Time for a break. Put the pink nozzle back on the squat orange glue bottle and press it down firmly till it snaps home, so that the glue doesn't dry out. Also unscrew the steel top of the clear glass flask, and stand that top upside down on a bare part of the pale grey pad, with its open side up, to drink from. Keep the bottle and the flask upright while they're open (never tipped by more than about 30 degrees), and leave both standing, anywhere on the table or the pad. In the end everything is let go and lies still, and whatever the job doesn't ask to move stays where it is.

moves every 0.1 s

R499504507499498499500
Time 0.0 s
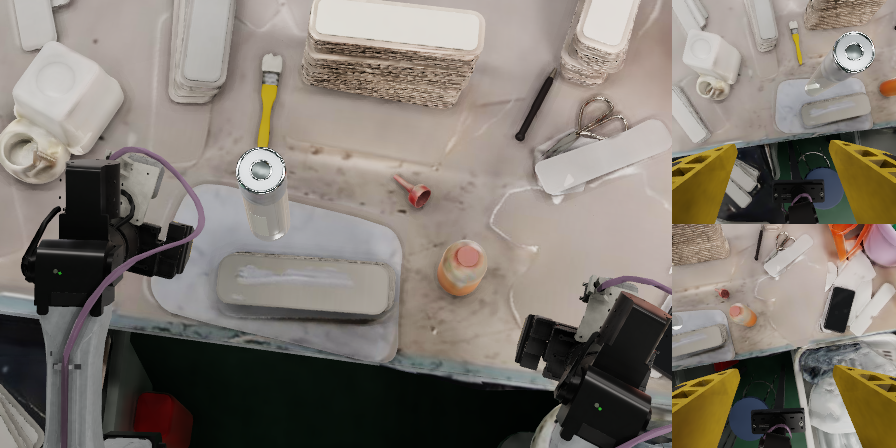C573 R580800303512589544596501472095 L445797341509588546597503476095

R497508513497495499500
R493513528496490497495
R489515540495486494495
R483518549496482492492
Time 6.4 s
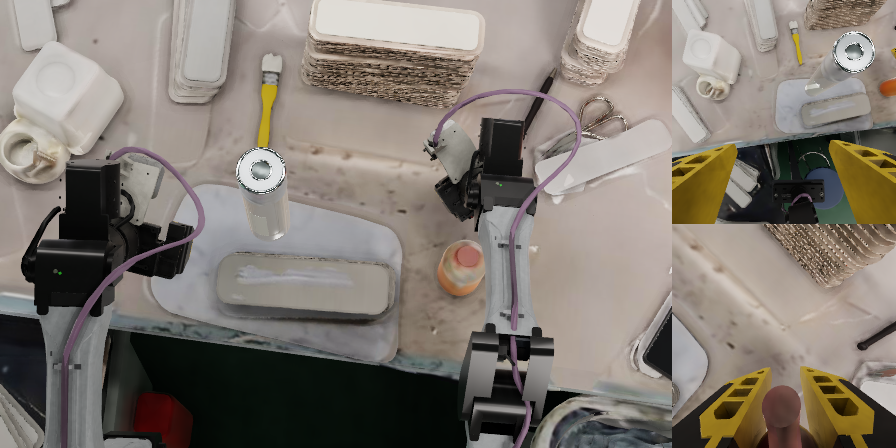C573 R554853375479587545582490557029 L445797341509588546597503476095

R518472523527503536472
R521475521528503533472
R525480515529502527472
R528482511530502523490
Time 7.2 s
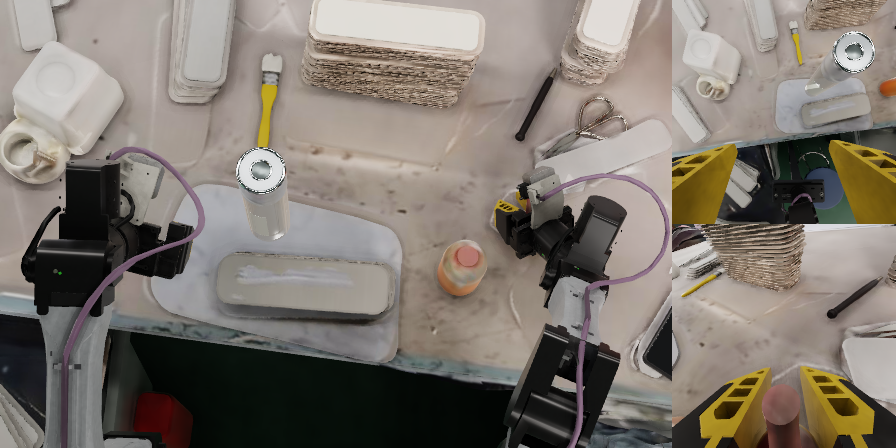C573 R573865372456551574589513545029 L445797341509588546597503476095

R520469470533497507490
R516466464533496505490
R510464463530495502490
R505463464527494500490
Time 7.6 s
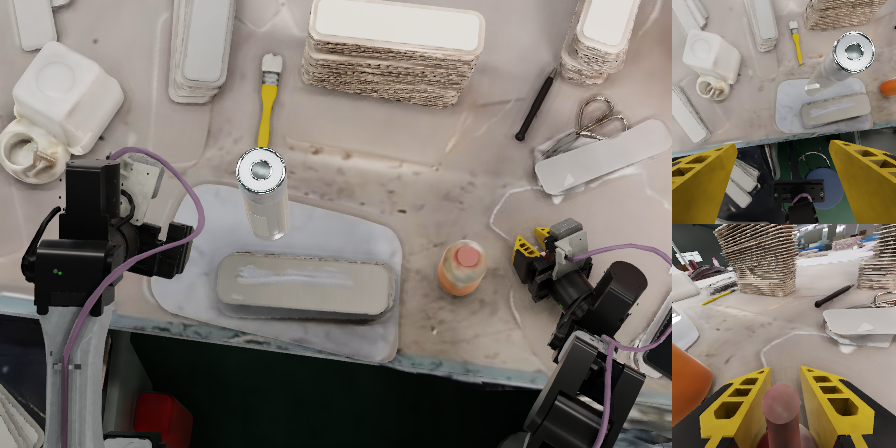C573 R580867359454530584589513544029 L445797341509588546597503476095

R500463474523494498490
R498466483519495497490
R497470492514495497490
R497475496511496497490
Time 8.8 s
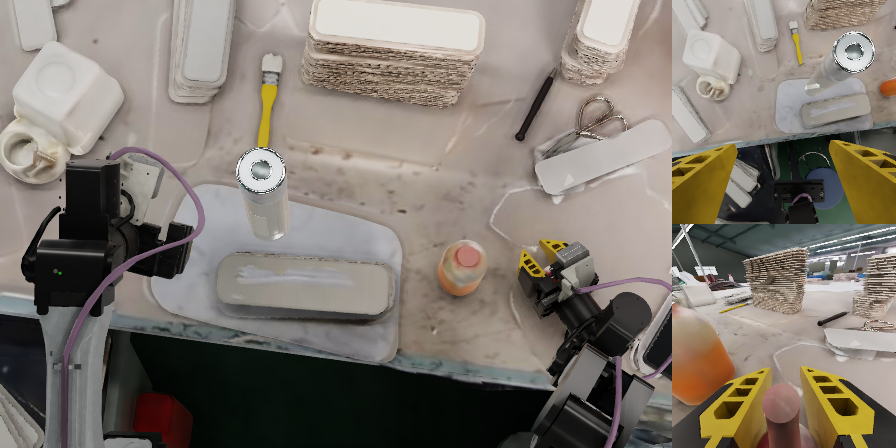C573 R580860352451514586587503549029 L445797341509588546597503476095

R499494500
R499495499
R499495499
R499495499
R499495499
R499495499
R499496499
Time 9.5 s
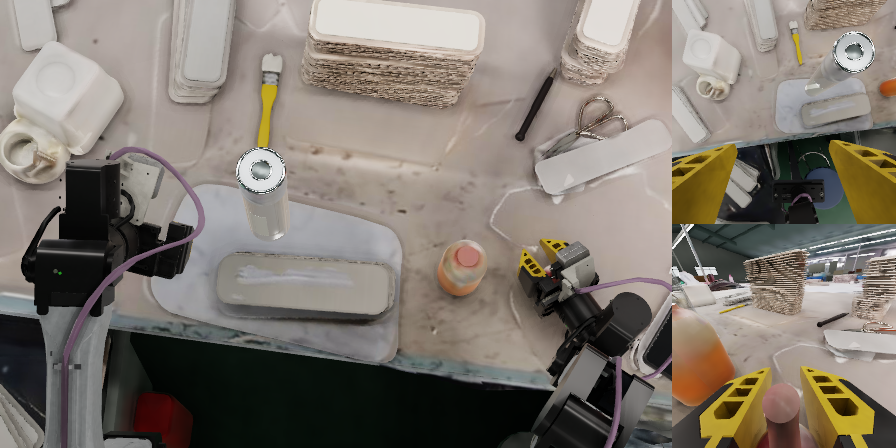C573 R580860352451514586587503549029 L445797341509588546597503476095

R499496499
R499496499
R499496499
R498496499
R498497499
R498497499
R499497499
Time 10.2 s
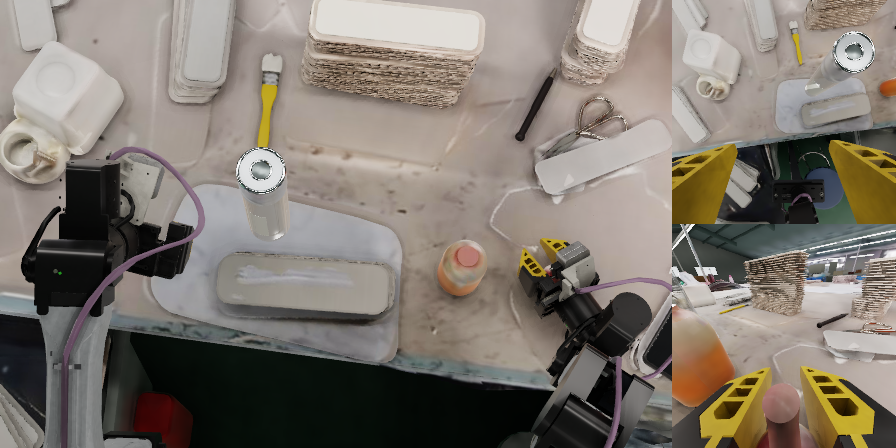C573 R580859352451514586587503549029 L445797341509588546597503476095

R499497499
R499497499
R499497499
R499497499
R499497499
R498497499
R498498499
R499498499
R500498499
R500498500
R499500500499500499490
R499503500
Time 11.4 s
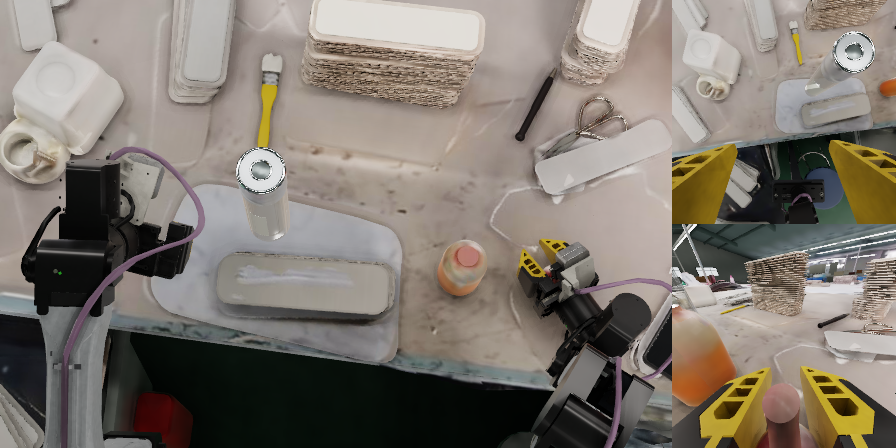C573 R580859352450513586587503550029 L445797341509588546597503476095

R500512499497500499490
R501521499495500499490
R501524500496500499490
R502525501496501498490
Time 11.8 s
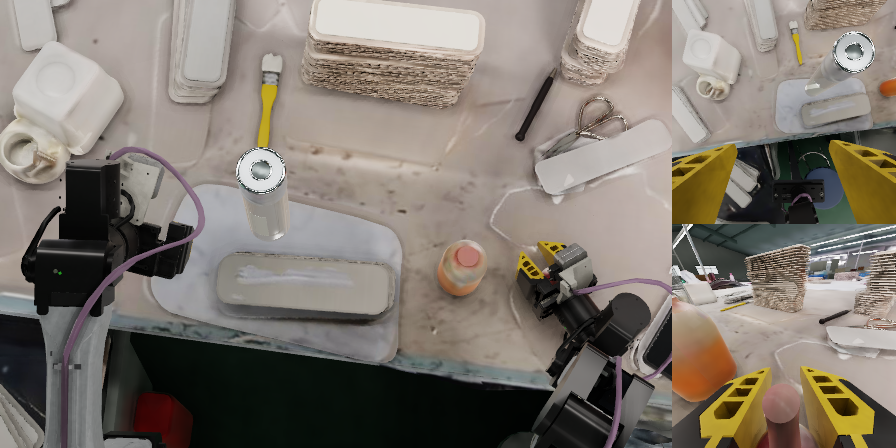C573 R579862352450515585586504550029 L445797341509588546597503476095

R503522502498501498490
R504515504
R504511504
R504508504
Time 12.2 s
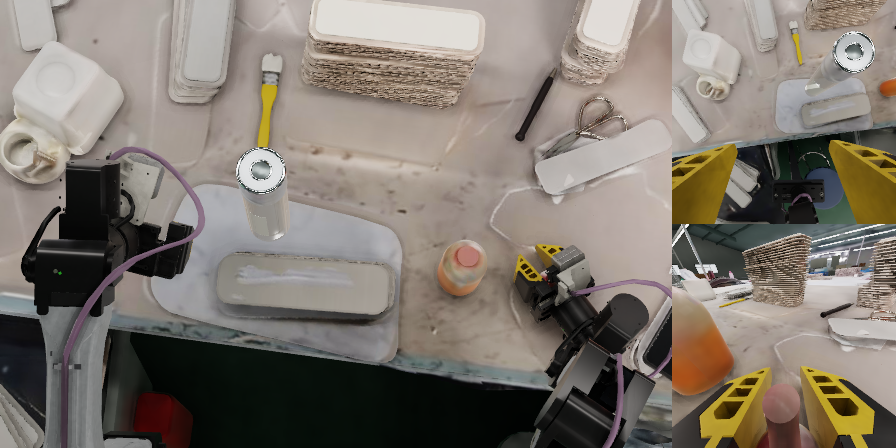C573 R579865352450516585586505550029 L445797341509588546597503476095

R503508503
R504508503
R504508503
R504508503
R503508503500501497534
R503508503500501498534
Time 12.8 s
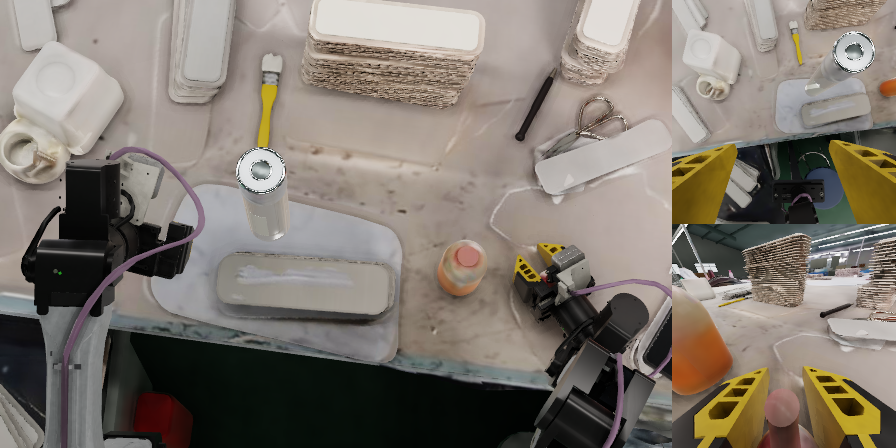C573 R579865352450517585587504550047 L445797341509588546597503476095

R503507503500501498528
R502506502
R502506502
R502506501
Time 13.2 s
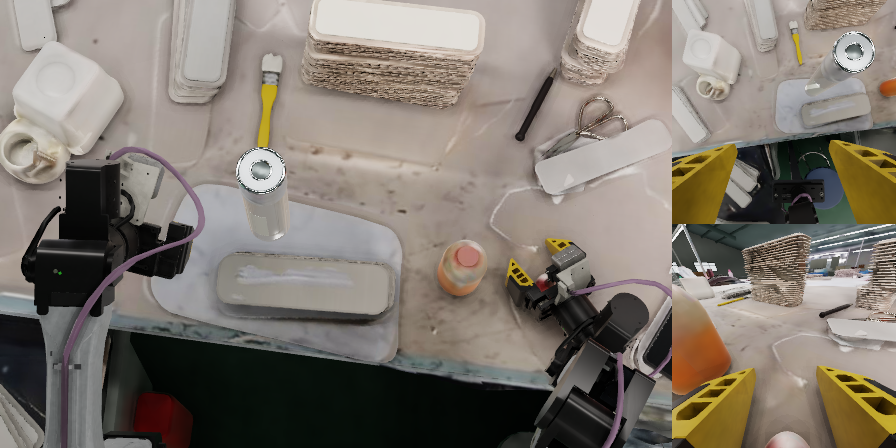C573 R580865352450517585587503550061 L445797341509588546597503476095

R502506501
R502506501
R502506501
R502505501
R502504500
R505499492497501500500
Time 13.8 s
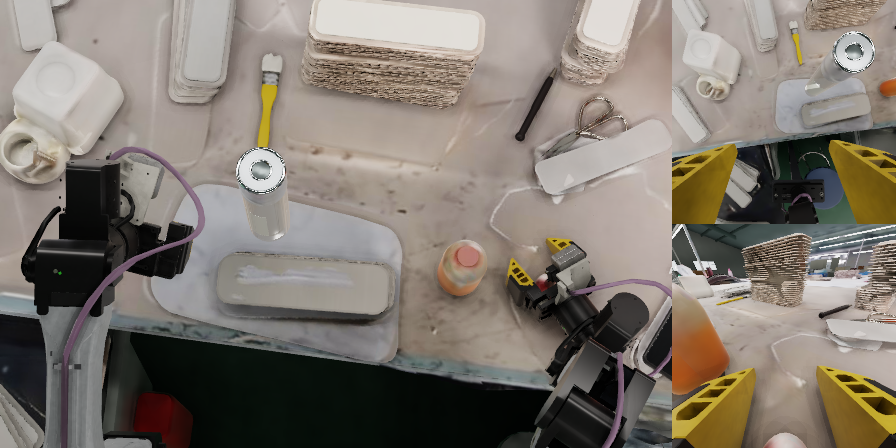C573 R580865352451517585587501550061 L445797341509588546597503476095

R508494484497500499500
R513492479493502498500
R517490475490503497500
R515484485487505494500
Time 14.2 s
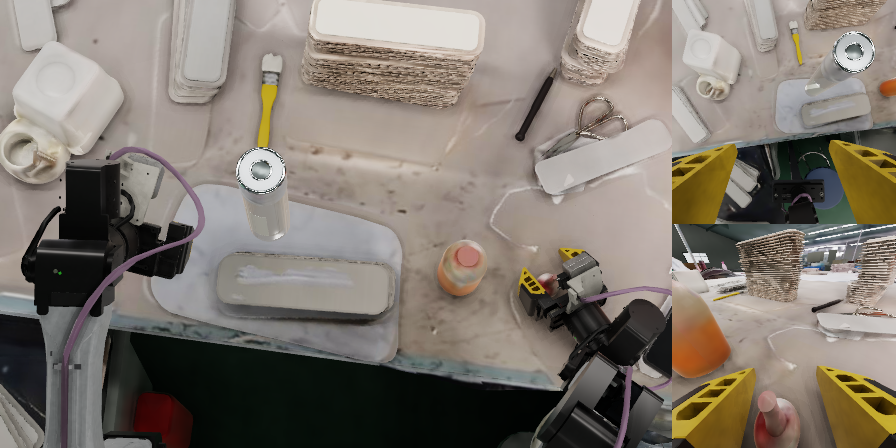C573 R585863347454523586588501547061 L445797341509588546597503476095

R512483493483507492500
R506485495477508490500
R502486494472509489500
R496491487467509490500
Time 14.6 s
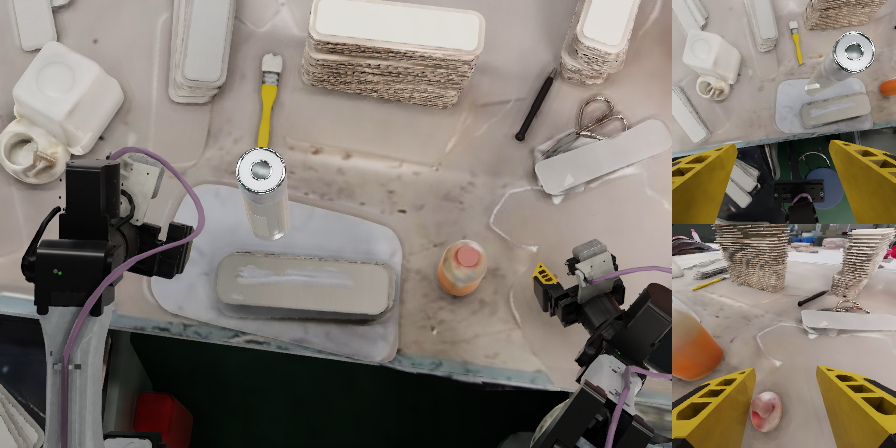C573 R589856347466543584592499539061 L445797341509588546597503476095

R494495481464509491500
R496511480457511496500
R497522481451514500500
R495523484449516501500
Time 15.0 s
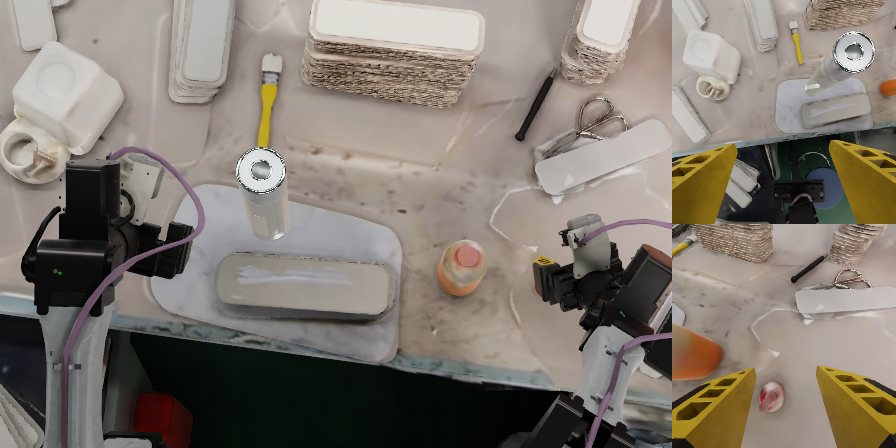C573 R590854347476567570595501531061 L445797341509588546597503476095

R493526481447519502500
R491521472446520499500
R491512466447520496500
R491502461452518493500
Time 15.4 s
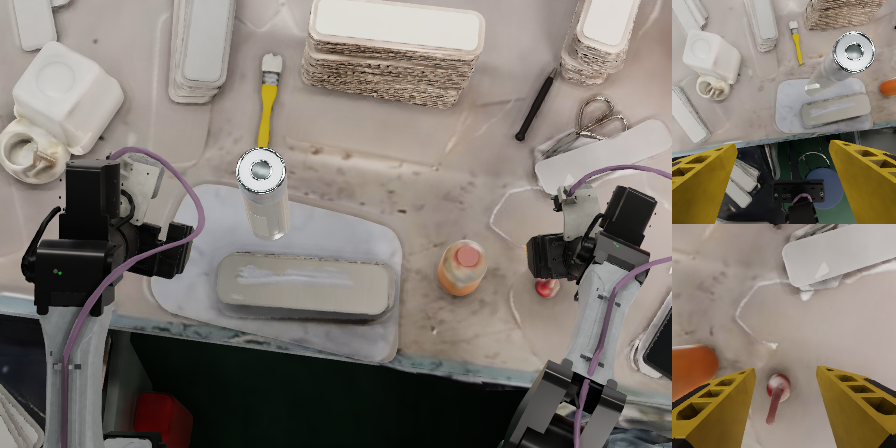C573 R589857349489593534599507512061 L445797341509588546597503476095

R491497458457516491500
R492498457465512492500
R493498462473509494500
R495500468480507497500
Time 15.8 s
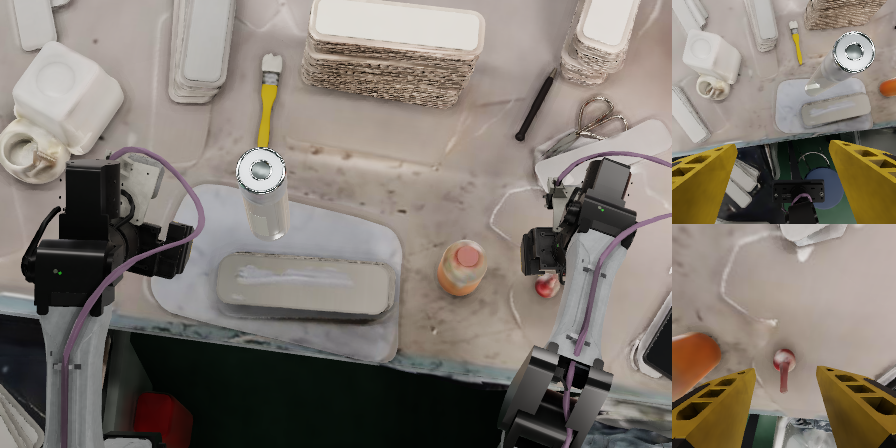C573 R588855343499600508600501501061 L445797341509588546597503476095

R497499477486505498500
R496500484491503500500
R495500488493502500500
R496498490496502501500
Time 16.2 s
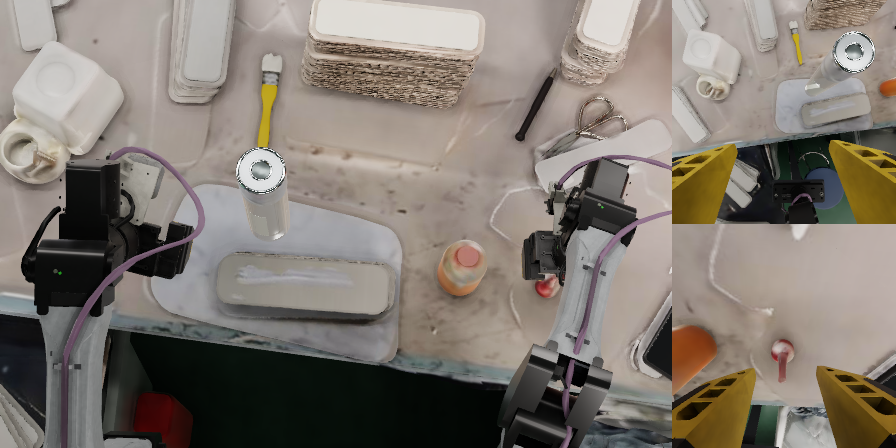C573 R588855340500600503600500498061 L445797341509588546597503476095

R497496491497502501500
R497496491497502501500
R497496491497502501500
R497496491497502501500
R497496491497501501500
R497496491497501501500
R497496492497501501500
R497496493
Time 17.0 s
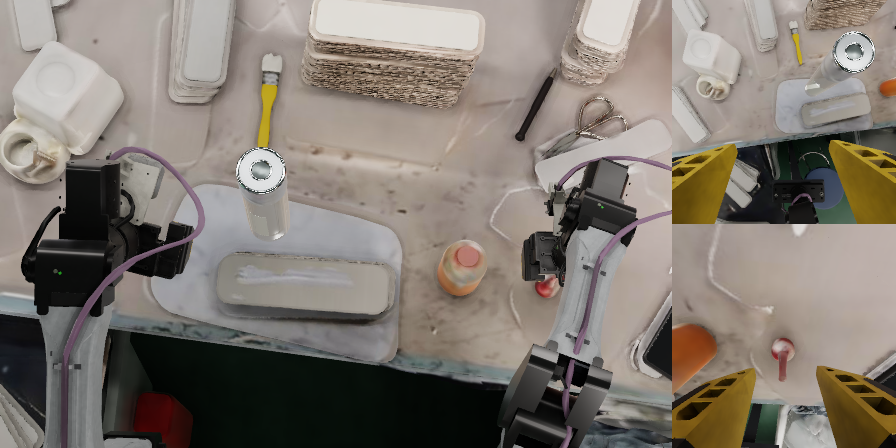C573 R588855340500600502600500498061 L445797341509588546597503476095

R497496493
R498496493
R498496494
R498496494
R497496494
R497496494
R498496494
R498496494
R498496494
R498496494
R498496494
R498496494
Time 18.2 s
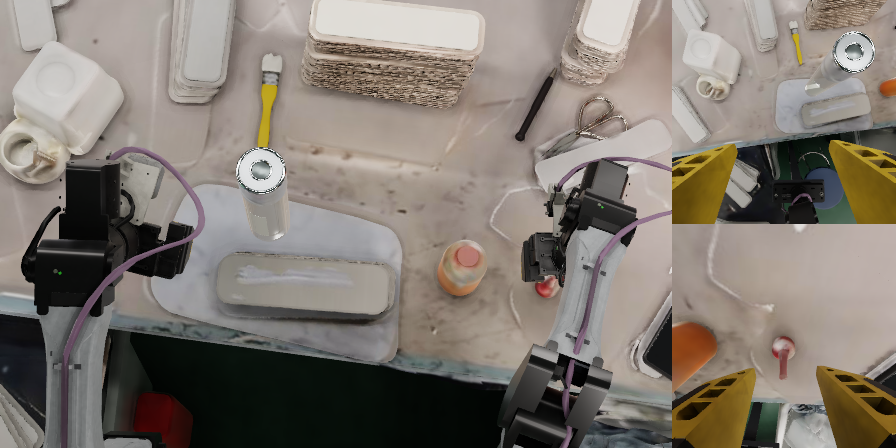C573 R588855339500600501600500498061 L445797341509588546597503476095

R498496495
R498496497
R499496498
R500496500
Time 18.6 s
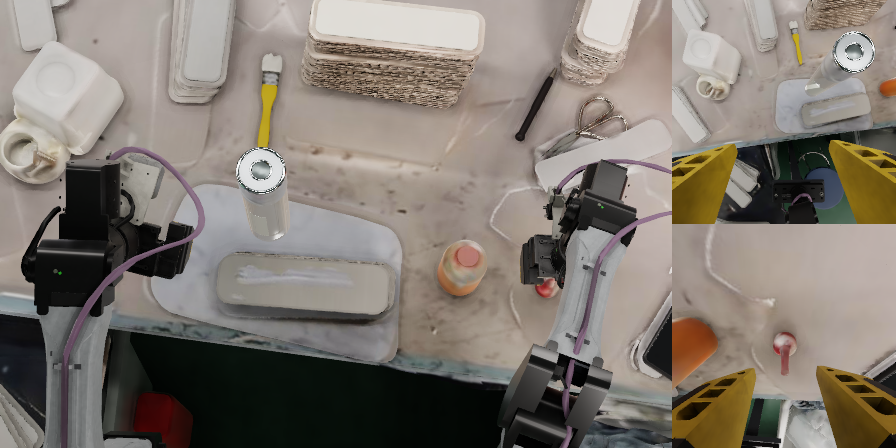C573 R587855338499600499600501497061 L445797341509588546597503476095

R500496501
R500496501
R500496501
R500501501
R500506501
R499517499
R499526498
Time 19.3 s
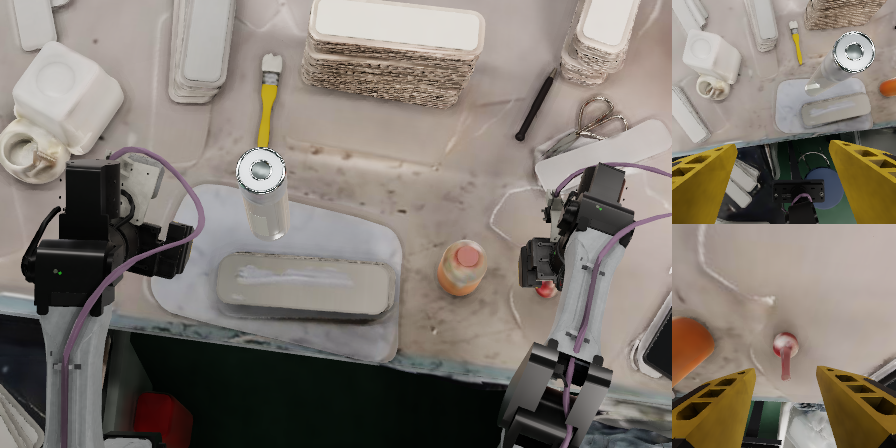C573 R587858337498600497600501497061 L445797341509588546597503476095

R499531499
R500531503504500499500
R501527505505500498500
R501524506505500498500
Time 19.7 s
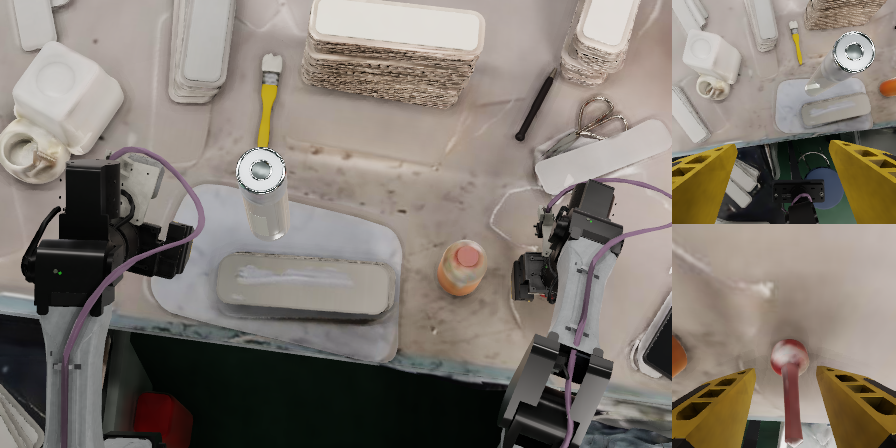C573 R586868334498600496600502497061 L445797341509588546597503476095

R502517507504500499500
R501513507503500499500
R501511505
R501510505
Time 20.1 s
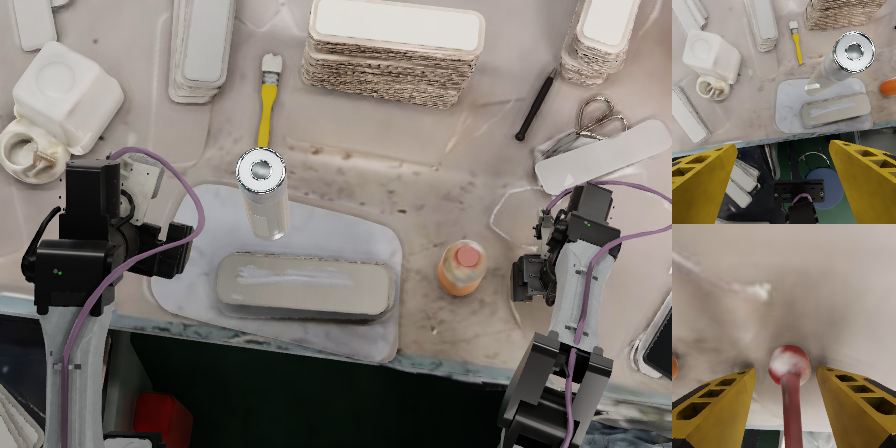C573 R586869335499600498600501496061 L445797341509588546597503476095

R501510504
R500510502
R499510500
R499510500
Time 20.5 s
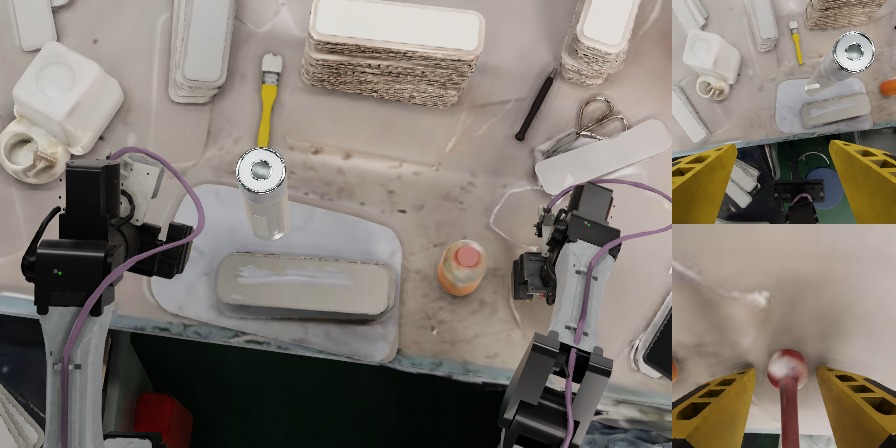C573 R586869336499600499600501496061 L445797341509588546597503476095

R499510500500499500460
R499510500500499500460
R498508499499499501460
R498508498499499501467
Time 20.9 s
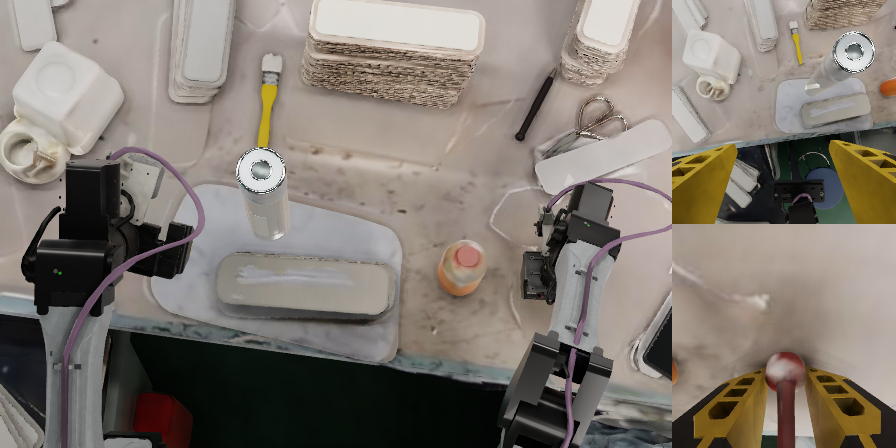C573 R586869336499600500600501496034 L445797341509588546597503476095

R498508498499499500467
R499508498499499500467
R499500499
R499492500
R495476501500499500490
R491460503502499499490
R482448500
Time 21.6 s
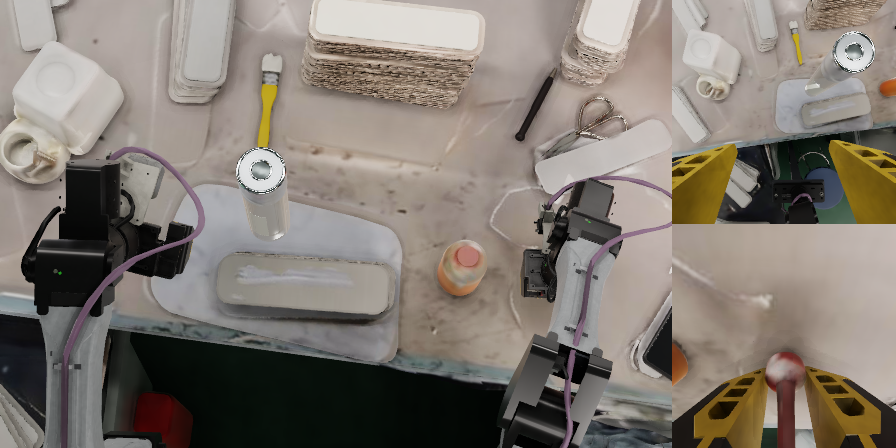C573 R585866336499600499600501496034 L445797341509588546597503476095

R475438496
R470432491
R468432489
R467436485
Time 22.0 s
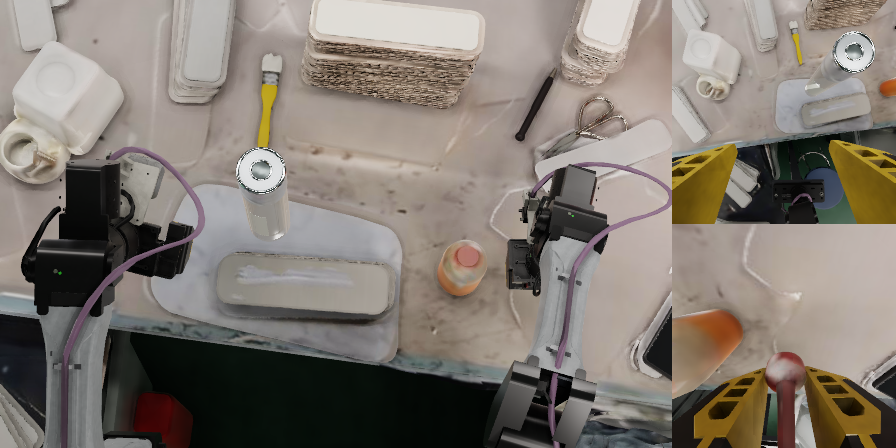C573 R577849336500600502600500498034 L445797341509588546597503476095

R466439483
R465446485
R464450488
R462467495497502501490
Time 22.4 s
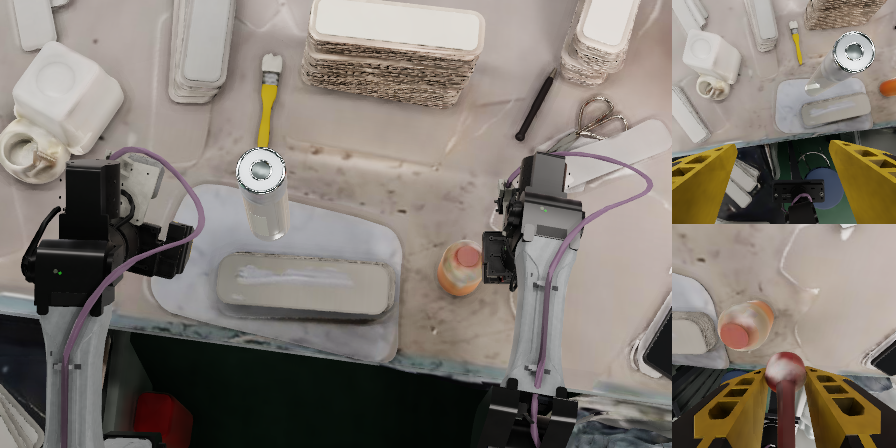C573 R565836335500600503600500499034 L445797341509588546597503476095

R461482500496502501490
R464494504495502501490
R467504506494502501490
R477507505495502500490
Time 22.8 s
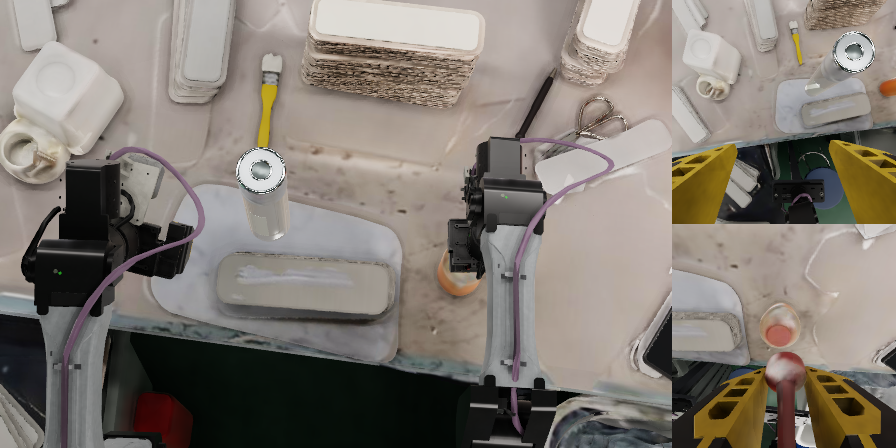C573 R554833337500600500600500499034 L445797341509588546597503476095

R484504504497502500490
R492499501
R495498501
R497498500
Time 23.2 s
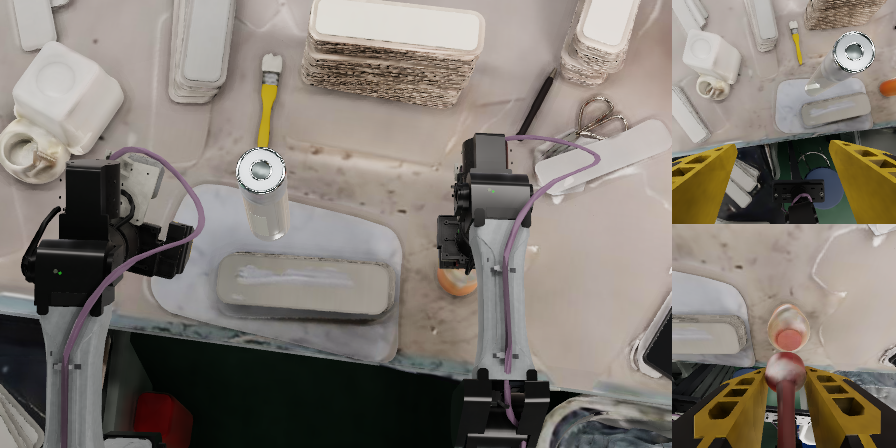C573 R552834338500600499600500497034 L445797341509588546597503476095

R497499500
R499497500500500500490
R500495499501500500490
R500495499
R500495499
R500495499
R500495499
R500495499
R500495499
R500495499
R500495499
R500495499
R500495500
R500495500
R500495500
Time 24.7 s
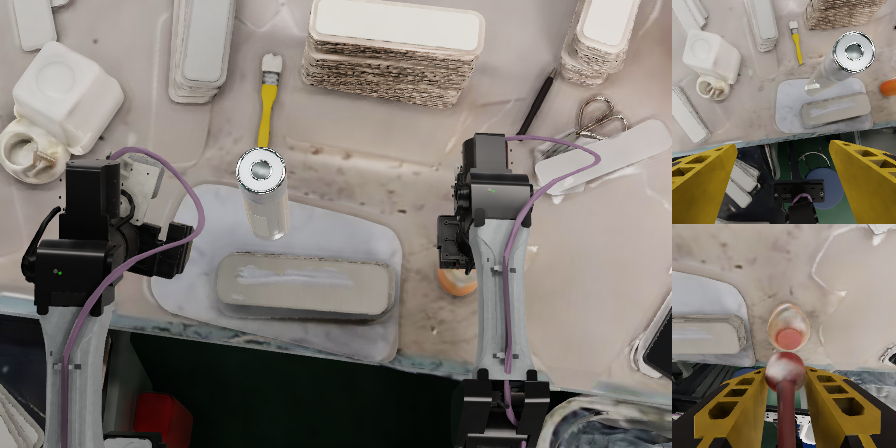C573 R552834338500600499600500497034 L445797341509588546597503476095

R500496500
R500496500
R500496500
R500496500
R500496500
R500496500
R500496500
R500496500
R500497500
R500498500
hold
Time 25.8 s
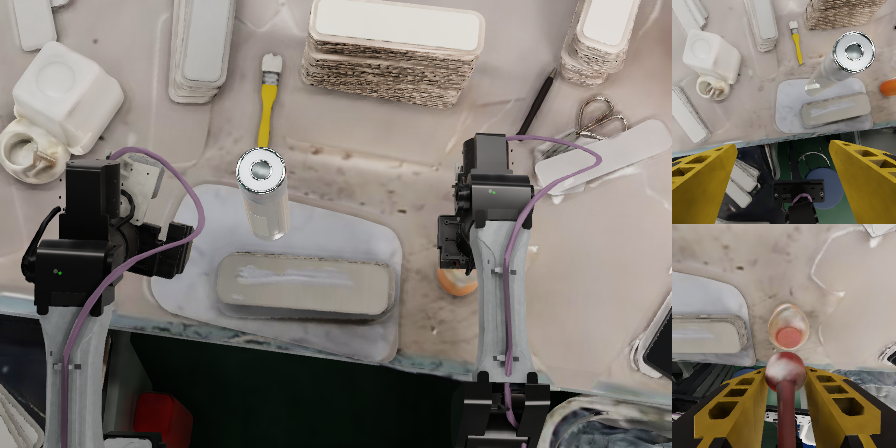C573 R552833338500600500600500497034 L445797341509588546597503476095

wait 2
R501502501
R501503502
R503509506
R505515510
R506518511
R507521510
R507521508497500500490
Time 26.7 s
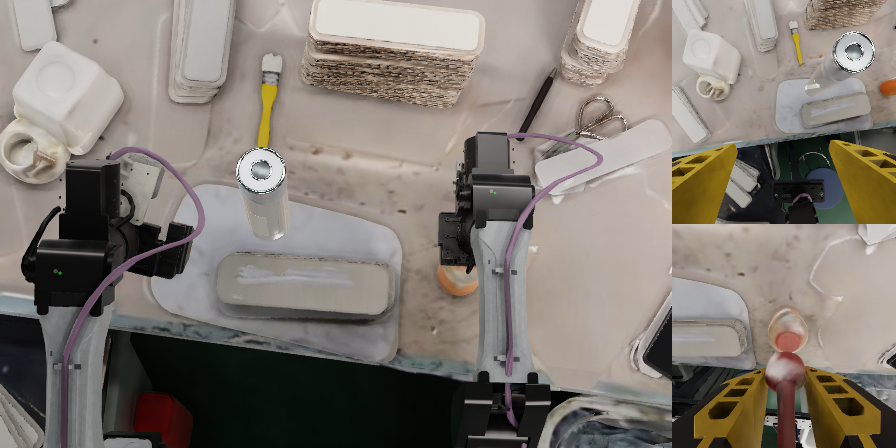C573 R552833339500600502600500497034 L445797341509588546597503476095

R506521506496500500490
R504521504495499500490
R503519503496499500490
R501514502497499500490
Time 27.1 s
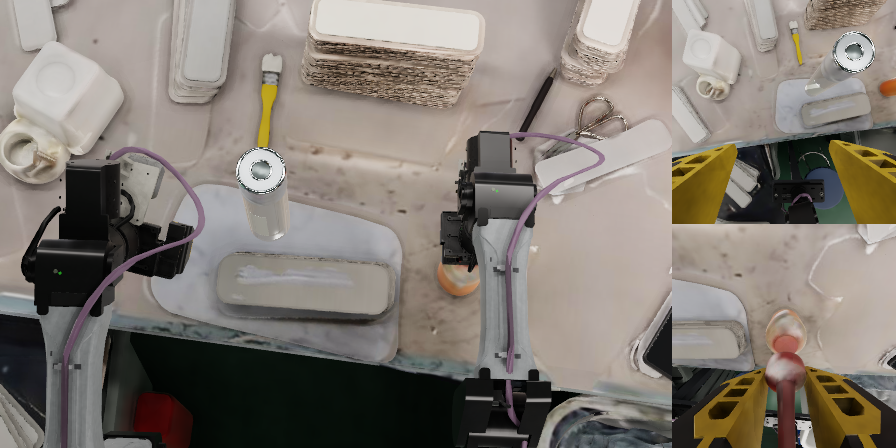C573 R553834340500600502600500496034 L445797341509588546597503476095

R499510501
R499510500
R500510501
R501510502
R501510502
R501510502
R501510502
R500510502
R500510501
R500508501
R500505500
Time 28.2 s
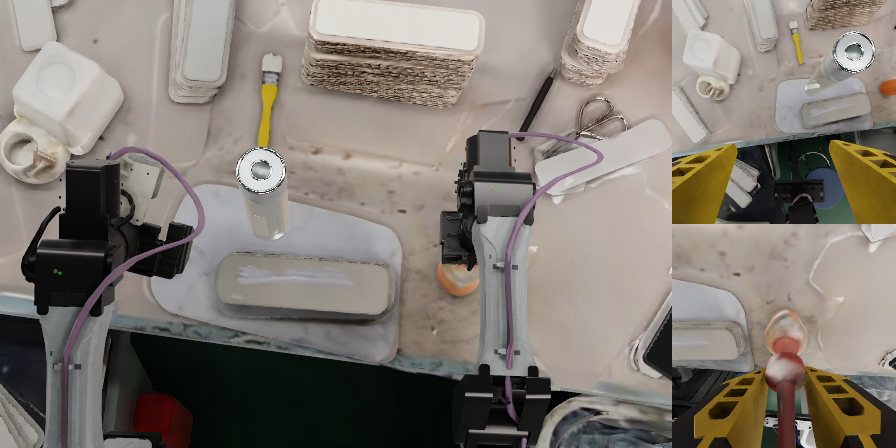C573 R553835340500600501600500496034 L445797341509588546597503476095

R500505500
R500505500
R500505501
R500505500
R500505500
R500505500
R500505500
R501505500
R501505500
R500504499
R500503499
R500502499
R500502499
R500502499
R500502499
R500503500
R501503500
R501506500
R501510501
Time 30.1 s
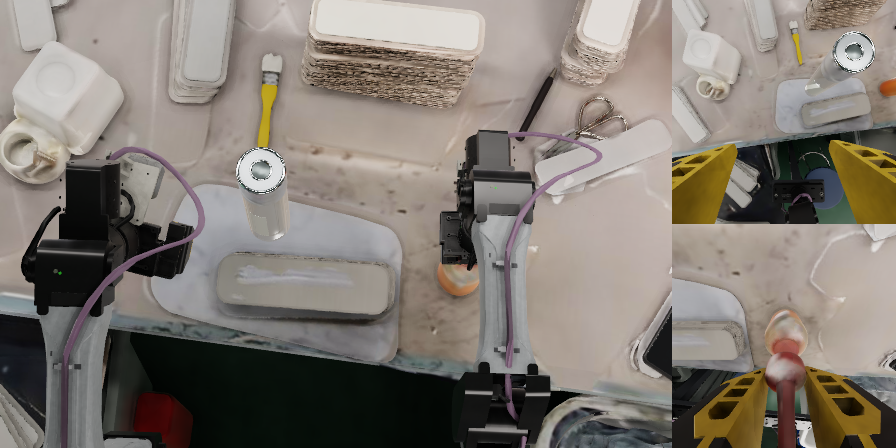C573 R553836340500600500600500497034 L445797341509588546597503476095

R500514500
R500516500
R500517500
R501515501
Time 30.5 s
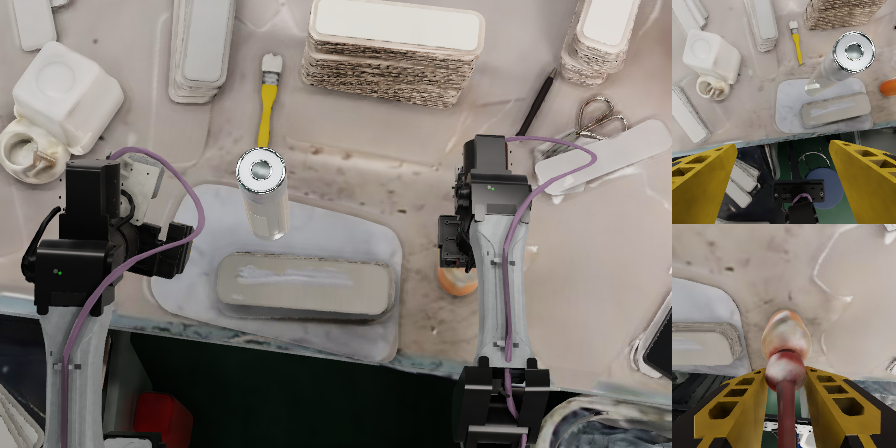C573 R553841340500600499600500497034 L445797341509588546597503476095

R500516500499500500490
R500519497496500500490
R500529494492500501490
R500539491489500501490
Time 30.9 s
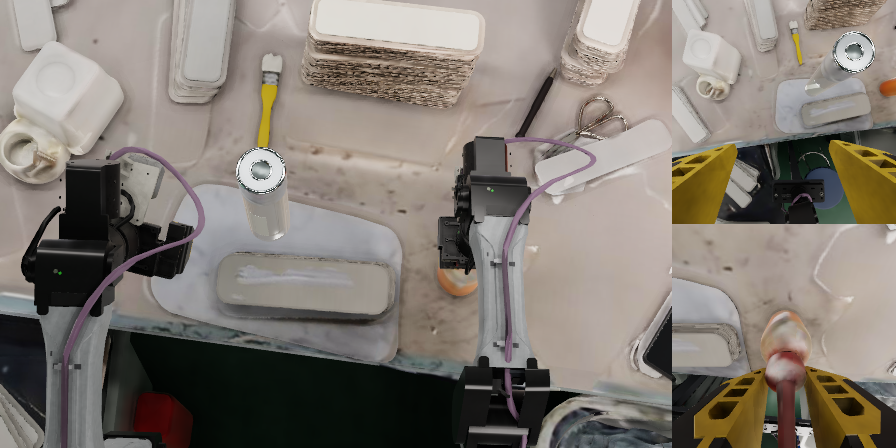C573 R553842340500600499600500497034 L445797341509588546597503476095

R500545489487500501490
R500551486485500501490
R500557483482500501490
R500500500500500500490
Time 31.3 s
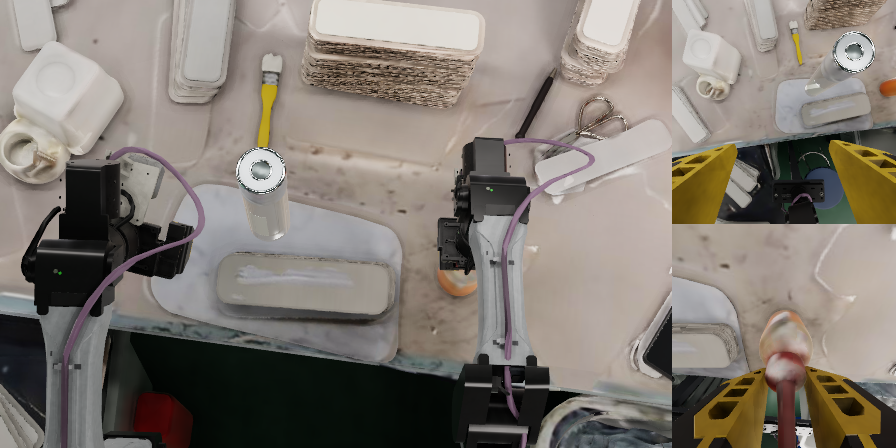C573 R553843340500600498600500497034 L445797341509588546597503476095

R500500500
R499500500
hold
R500497500
R500493501
R500488502501500500490
R500484501502500501490
